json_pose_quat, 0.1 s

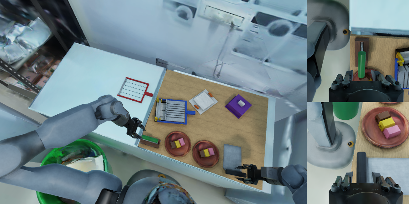R 278 -363 68, -5 39 -92, 99 13 0, 46. L 291 181 180, 0 -46 -89, 100 4 -2, 45. Camera 104 57 1068, 39 14 -91, 33 -95 0
{"right": {"position": [0.278, -0.363, 0.068], "rotation": [0.152, -0.645, -0.737, -0.133], "gripper": 0.046}, "left": {"position": [0.291, 0.181, 0.180], "rotation": [0.164, 0.669, 0.704, -0.172], "gripper": 0.045}}

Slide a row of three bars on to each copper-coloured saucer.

{"right": {"position": [0.280, -0.378, 0.104], "rotation": [0.152, -0.646, -0.736, -0.133], "gripper": 0.047}, "left": {"rotation": [0.163, 0.669, 0.704, -0.173], "gripper": 0.046}}
